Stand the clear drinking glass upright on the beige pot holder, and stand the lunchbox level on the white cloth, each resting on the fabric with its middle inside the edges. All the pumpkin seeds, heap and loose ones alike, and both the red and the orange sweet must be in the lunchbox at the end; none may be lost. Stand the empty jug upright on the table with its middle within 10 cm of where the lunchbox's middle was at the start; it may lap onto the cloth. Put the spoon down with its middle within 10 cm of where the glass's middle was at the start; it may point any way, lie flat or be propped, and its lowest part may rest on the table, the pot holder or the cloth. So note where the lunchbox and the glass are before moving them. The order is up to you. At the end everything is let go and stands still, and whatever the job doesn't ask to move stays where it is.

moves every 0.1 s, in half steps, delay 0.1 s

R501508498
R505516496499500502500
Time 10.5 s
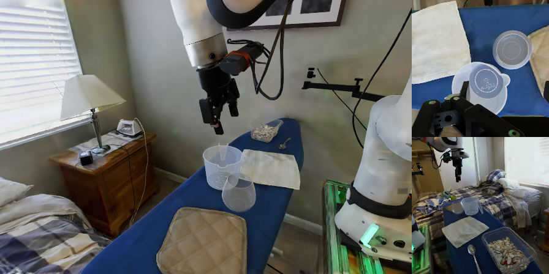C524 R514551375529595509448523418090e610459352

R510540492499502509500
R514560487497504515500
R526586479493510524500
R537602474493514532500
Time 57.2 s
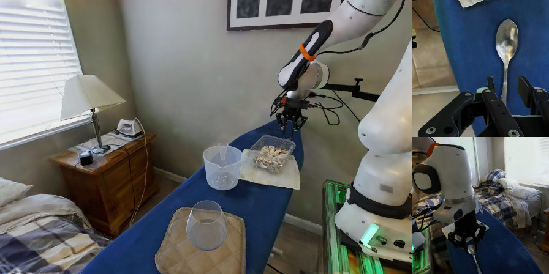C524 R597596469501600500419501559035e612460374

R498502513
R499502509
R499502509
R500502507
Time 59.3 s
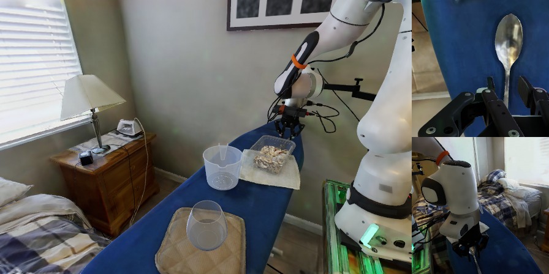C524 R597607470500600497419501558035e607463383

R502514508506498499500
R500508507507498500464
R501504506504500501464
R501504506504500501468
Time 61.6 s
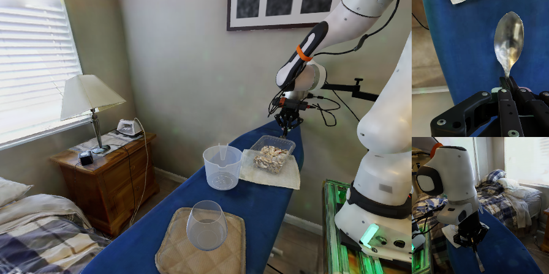C524 R595596470498600502418497557005e611461375

R501482481495502497494
R501486484495502497494
R502486487496502495495
R502486487496502495495
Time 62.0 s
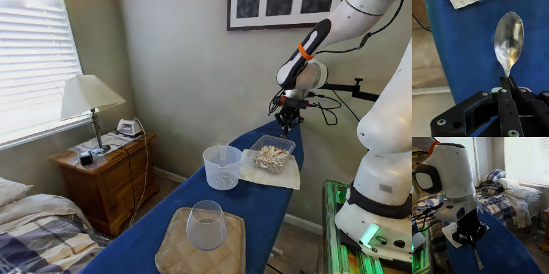C524 R595595469498600501418498557005e612460373

R500486490
R497488493
R497490498
R500496500
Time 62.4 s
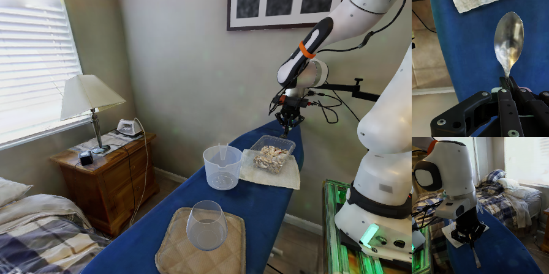C524 R595594468500600500418500557005e613460372

hold
R502504501
R502504501
R502504501
R502504501
R502504501
R502504501
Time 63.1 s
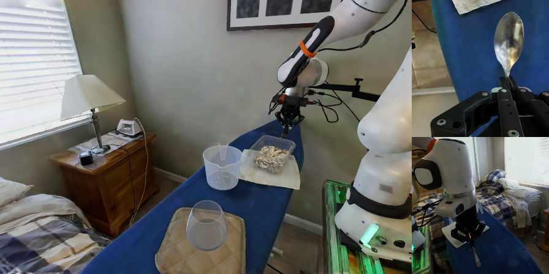C524 R595593468500600500418500558005e613460371

R502504501
R502504501
R498494499
R498484496
R488462482500498500494
R479442466502496501495
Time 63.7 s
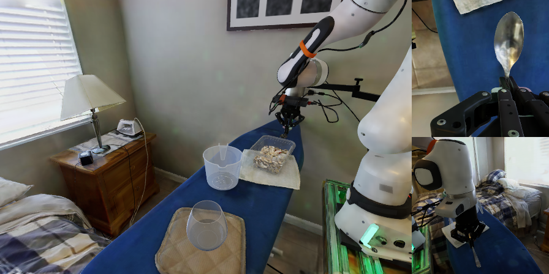C524 R595593467501600499418501557005e614460370

R459426433502492501494
R440418403503490502495
R424426367503486502494
R414434346505482503495
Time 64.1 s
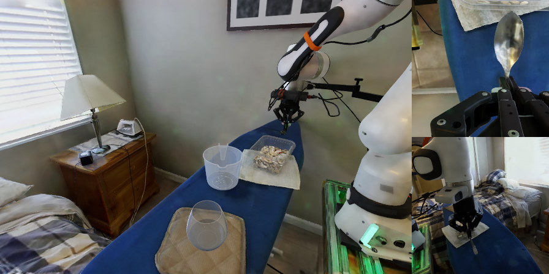C524 R589585460501600498416502554005e617459362

R412448335506480502495
R414460332506480502495
R417472331506478502495
R418482334506478502495
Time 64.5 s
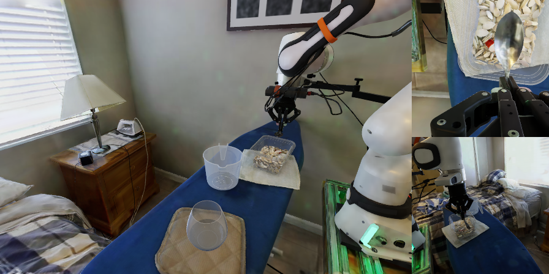C524 R573578434503600499410503543005e627461343

R415494335505478503495
R414500336505480503495
R414512339504480505495
R415518342502480504495
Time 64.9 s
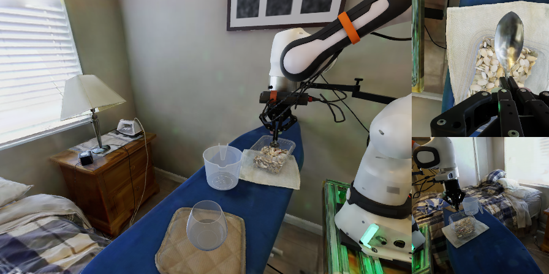C524 R559579410503600501405502531005e636466333

R417530346502480504495
R415538349503480502495
R413552355502482504495
R412564359502482504495
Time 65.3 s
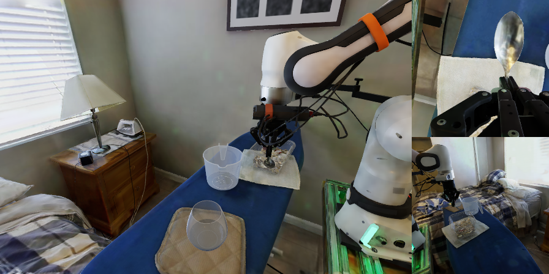C524 R547583387503600503402502519005e640467334

R421588375501484503495
R428608390499486502495
R444618420496490499495
R459622443494494498495
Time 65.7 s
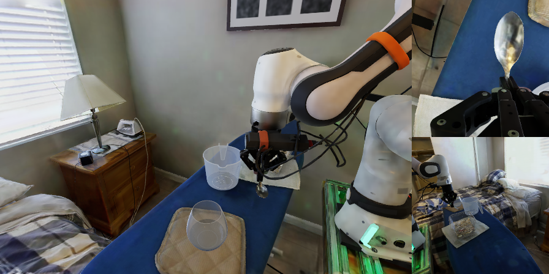C524 R538593372501600506401501511005e633463339

R472606466494498498495
R479588481494502498495
R485560494
R484538501
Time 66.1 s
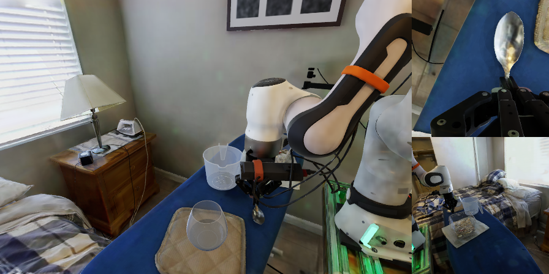C524 R536609365503600504400503508005e615460347

R482520505
R482510505
R484506506
R487506505
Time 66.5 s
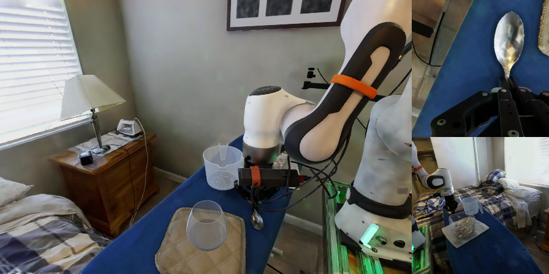C524 R535611365504600503400503509005e610459349

R487506505502502504528
R488504504501502503528
R489504505501502503526
R489504505501500503517
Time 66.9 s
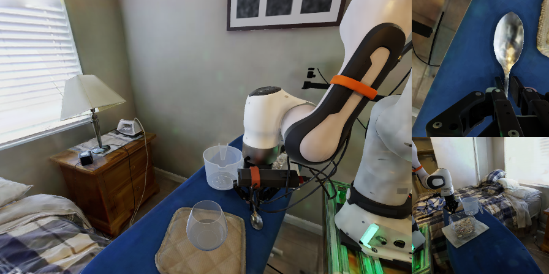C524 R535612365503600504400503509026e609459349

R489502505501500503508
R493502503
R496500502
hold
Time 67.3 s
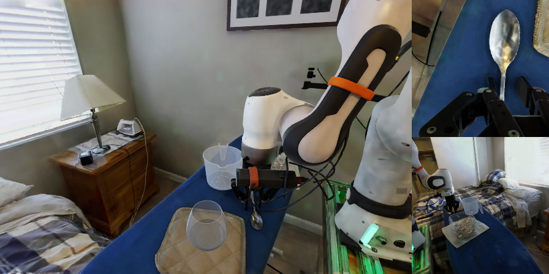C524 R534612366502600504400502509033e608459349

hold
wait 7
R501490498
R501478498
R500448500
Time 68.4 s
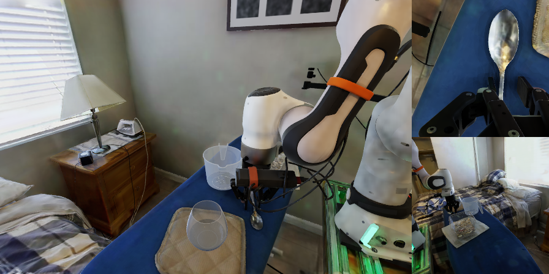C524 R533612366502600504400501509033e610459348

R501420498
R503380507499502504500
R504348512500502507500
R508332542500500510500
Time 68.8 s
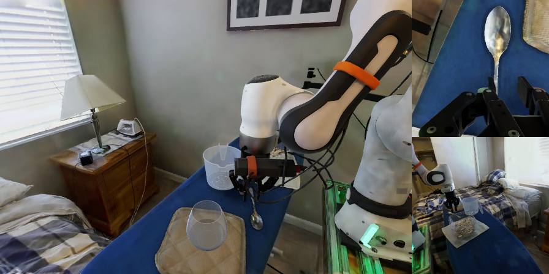C524 R532600368502600505400502509033e620461344

R512328564499500512500
R509358589498498511500
R506392608499498509500
R498442608
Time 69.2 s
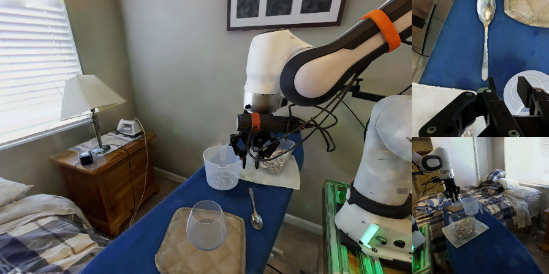C524 R531577380495600506400494508033e636464338

R492480599496500502500
R491502569
R486510549
R486510527
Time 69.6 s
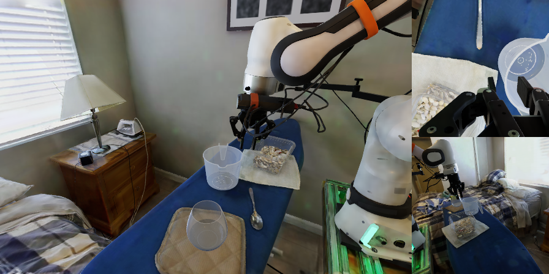C524 R531574393493600505401493509033e635464338

R488508514
R490504508
R494502505
R497500505
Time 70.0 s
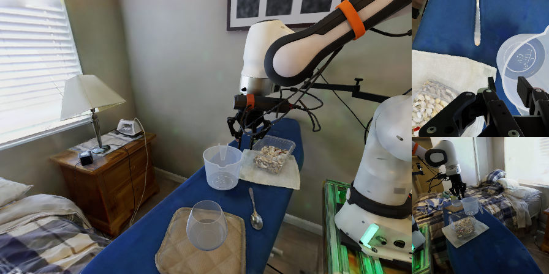C524 R530575394494600505401493508033e632463340

R497500505
R497500505
hold
hold
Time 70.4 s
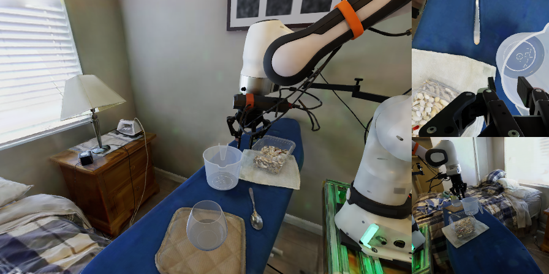C524 R530575395494600504401493508033e631462340

hold
hold
hold
hold
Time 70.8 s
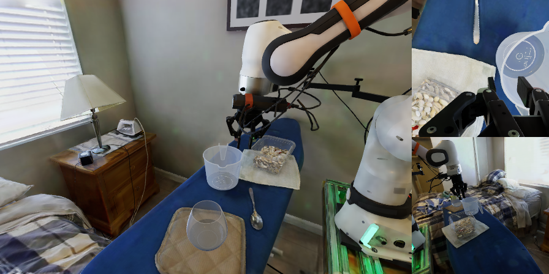C524 R529575395494600504401494508033e631462341

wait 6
R500508500
R500516500
R499540502
R499562502
R499572502
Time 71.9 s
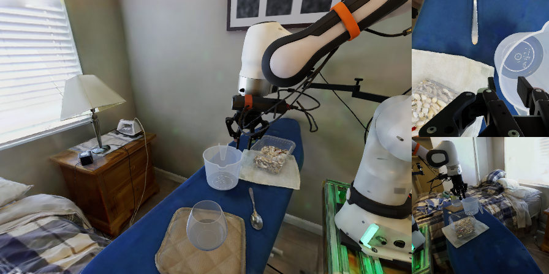C524 R529578395493600504401493508033e629462342

R500572500
R498556499
R499542497
R499526497
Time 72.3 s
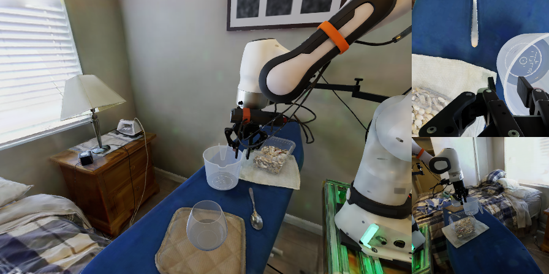C524 R528586396493600503401493508033e624460346

R502518497
R502512497503500499466
R502508497503500499466
R503508495503500499470
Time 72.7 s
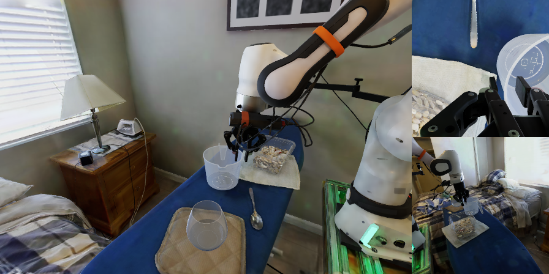C524 R528588396494600504401493508020e622460347

R505508496503500499480
R505508496503500499490
R509510497501502498494
R511510498499502497494
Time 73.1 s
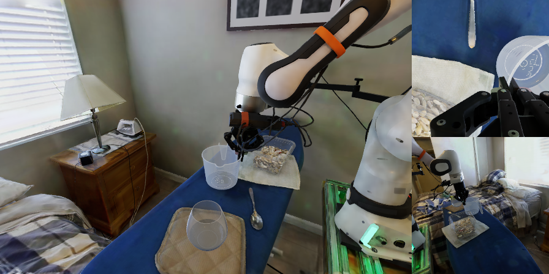C524 R527587395493600504401492507006e622460347

R511510498499502497494
R510508500
R510508500
R510508500
R510508500
R512498501
R512488504
R520460514
R526430525
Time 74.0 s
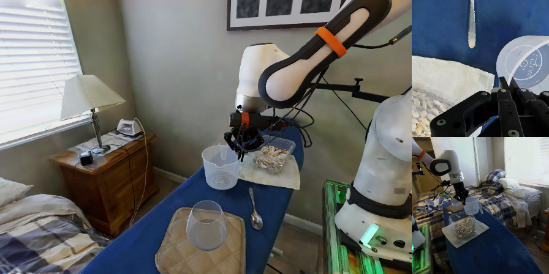C524 R528587395493600505401493507006e623460345

R534408538
R529392549
R523402545
R517420536
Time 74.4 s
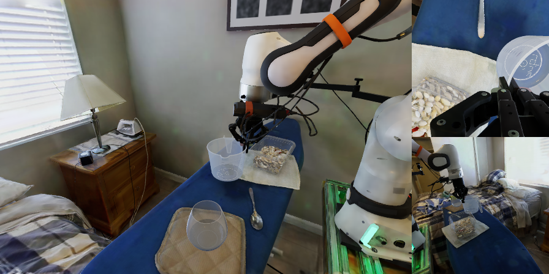C524 R533578400495600505401495509006e628461342

R510444521
R505462513
R500470510
R499474509
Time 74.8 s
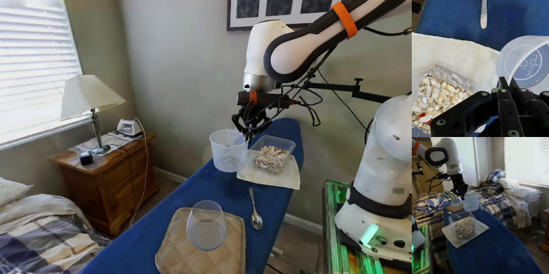C524 R534574402495600505401494509006e632463340

R499474509
R499474509
R499476509
R498480506
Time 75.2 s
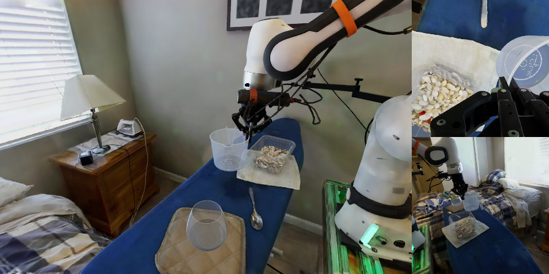C524 R534572403494600505401494508006e632463340

R499490502
hold
hold
hold
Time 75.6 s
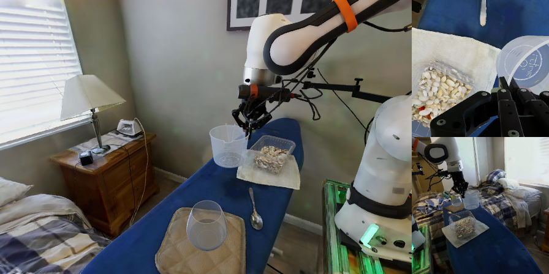C524 R534571403494600504400494508006e632463340

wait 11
R496500509
R496500519
R498500549
R500500578
R509498621
R518496651
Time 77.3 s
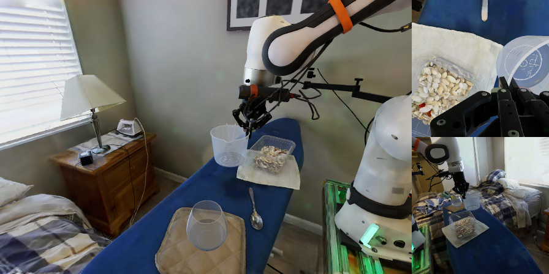C524 R535571410494600504401494508006e630462342

R538494670499500502494
R556494679
R576494676
R589494671
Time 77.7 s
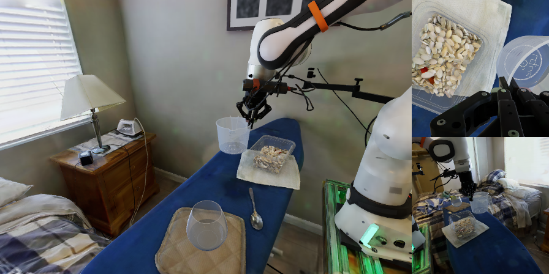C524 R544570433493600503401492509006e624460349

R599498663502498501494
R605504657
R609512655
R612520655500498500494
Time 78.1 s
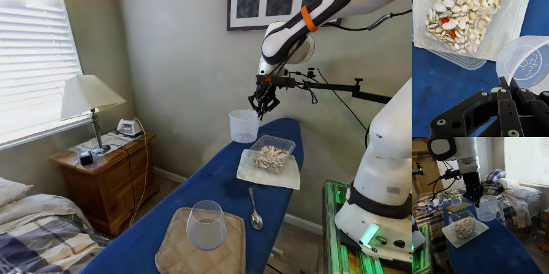C524 R558570452491600503401491509006e620459356

R613532653
R611542652
R604548645
R599552639
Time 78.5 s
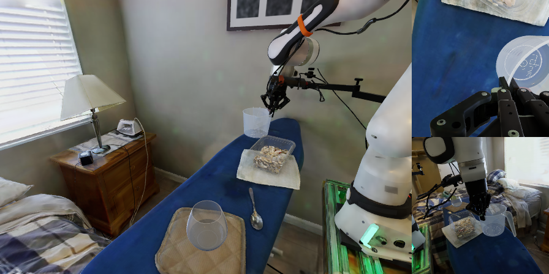C524 R576574472491600503401491508006e615459367

R585548624
R572544610
R550540583
R530538562
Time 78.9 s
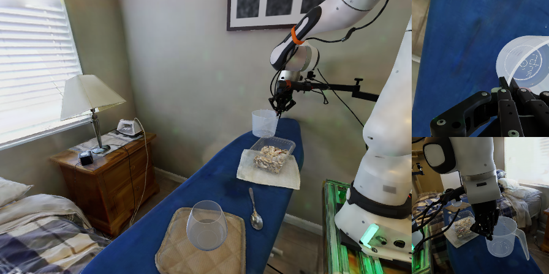C524 R591582488491600502401491508006e608462380

R513530541
R505522528
R502512521
R503512517
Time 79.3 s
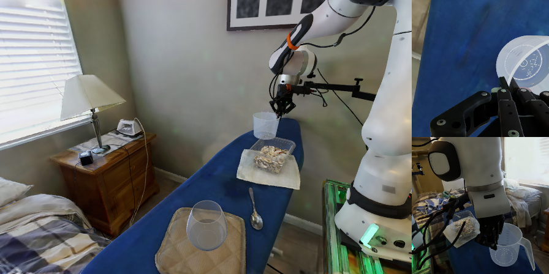C524 R592585492492600502401492507006e606464385

R504512515
R504512515
R504512515503502502532
R504512515503502502532
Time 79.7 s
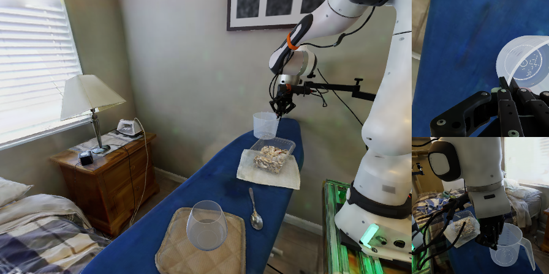C524 R592586492491600502401491507008e605464386

R504512515503502502530
R505508511502500501520
R504502508500500500511
R502496504
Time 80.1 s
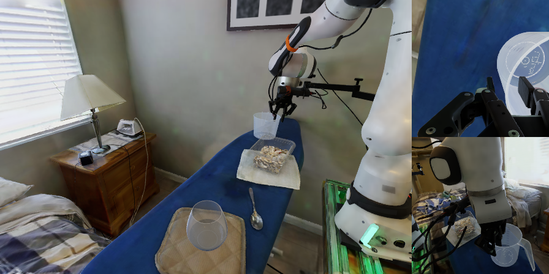C524 R592588493491600503401491508038e605465387

R501492503
R500494500
R499496497
R501498496
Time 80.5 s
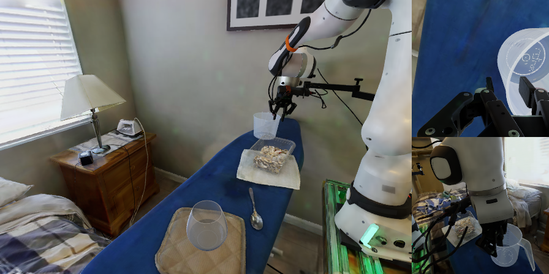C524 R592587494491600503401491508038e605465387

R499498494
R499498494
R499498494
R499498494
R499498497
hold
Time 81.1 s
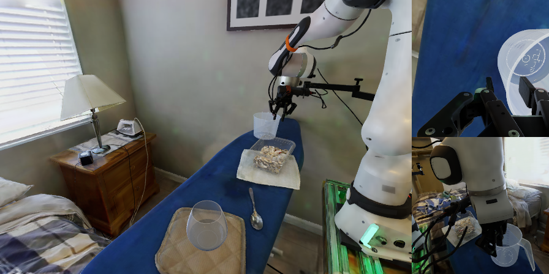C524 R592587494491600503401491508038e605465387

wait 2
R501488498
R502478497
R505450496
R508426496
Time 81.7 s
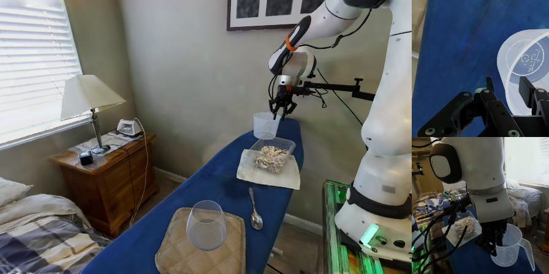C524 R592585494490599502401490508038e606465386

R511410495
R512404494
R513422492
R512444494
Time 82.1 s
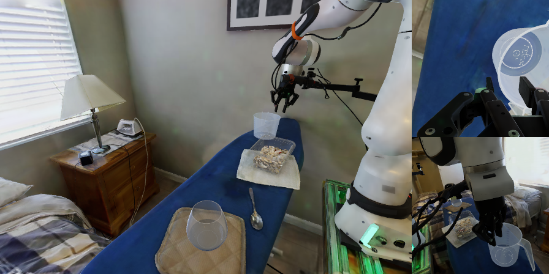C524 R593572494488599502401488506038e609463382

R511472495
R509492497501504496500
R508502498500504493500
R508504498500504493500
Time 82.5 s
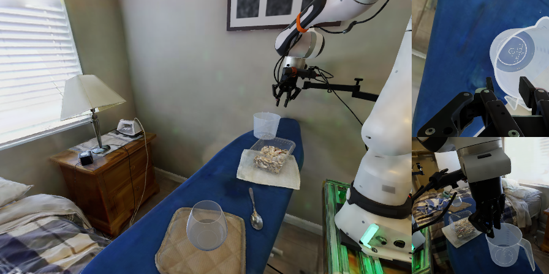C524 R593568493488599503401488506038e610462379

R508504498500504493500
R506504499499504494500
R504504498
hold
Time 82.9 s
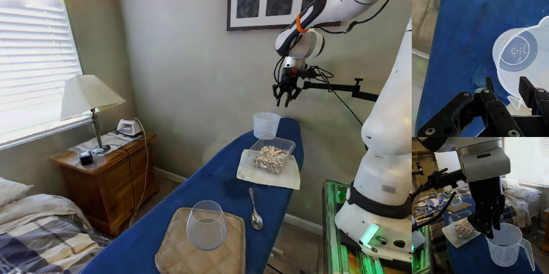C524 R594568493490599502401490508038e610462379

hold
hold
hold
hold
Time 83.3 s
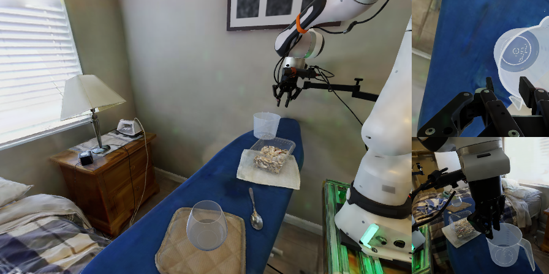C524 R594568493491600502401490508038e610462379

hold
hold
hold
hold
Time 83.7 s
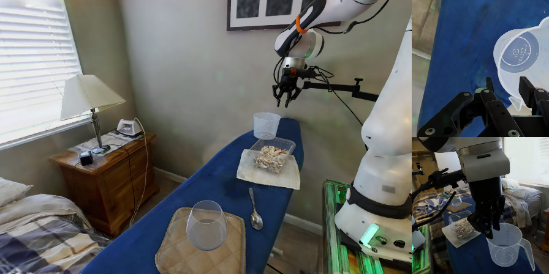C524 R594568493491600502401490508038e610462379

hold
hold
hold
hold
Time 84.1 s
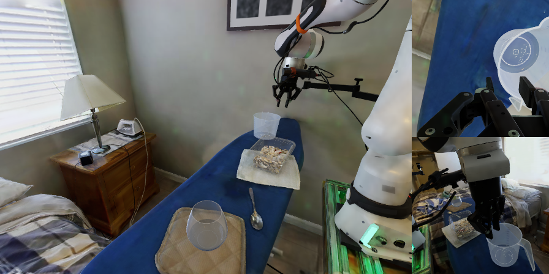C524 R594568493491600502401490508038e610462379

hold
hold
hold
hold
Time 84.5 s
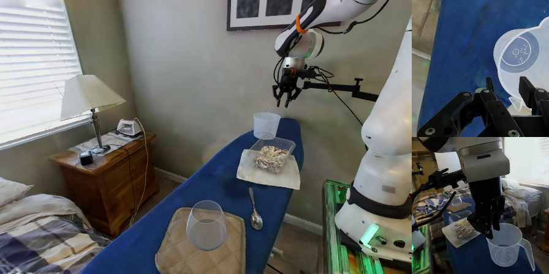C524 R594568493491600502401490508038e610462379

done
